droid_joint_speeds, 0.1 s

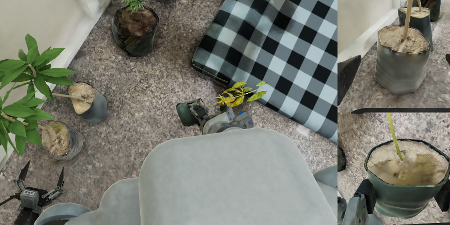R joints -83 67 -5 105 101 15 40, 295 -60 83, 49 24 -84, -78 -31 -54, 60. L joints 105 -76 -59 -68 -26 -41 55, 192 392 132, 91 -31 -27, -32 -95 0, 101. Camera 63 49 1371, 18 -3 -98, -14 -99 0

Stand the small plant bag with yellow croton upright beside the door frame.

[0.56, 0.14, -0.55, -0.51, -0.78, -0.25, -0.22, 0.64, 0.00, 0.00, 0.00, 0.00, 0.00, 0.00, 0.00, 0.00]
